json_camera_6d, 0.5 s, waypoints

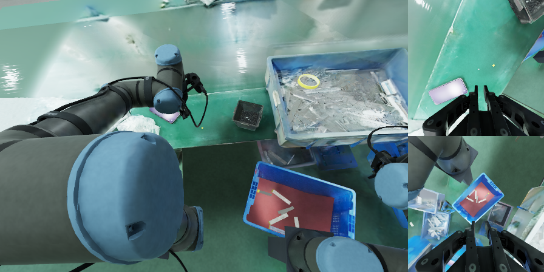R 523 135 573, 6 45 89, -44 -79 43, 29. L -88 -92 821, 7 45 89, 54 73 -42, 18. Camera 775, -7 -45 -89
{"right": {"position": [0.523, 0.135, 0.573], "rotation": [-0.898, 0.415, -0.149, -0.436, -0.788, 0.434], "gripper": 0.029}, "left": {"position": [-0.088, -0.092, 0.821], "rotation": [0.841, -0.506, 0.190, 0.536, 0.733, -0.418], "gripper": 0.018}}

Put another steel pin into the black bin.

{"right": {"position": [0.523, 0.134, 0.573], "rotation": [-0.898, 0.415, -0.149, -0.436, -0.788, 0.434], "gripper": 0.028}, "left": {"position": [-0.204, -0.062, 0.868], "rotation": [0.899, -0.414, 0.140, 0.432, 0.793, -0.430], "gripper": 0.017}}
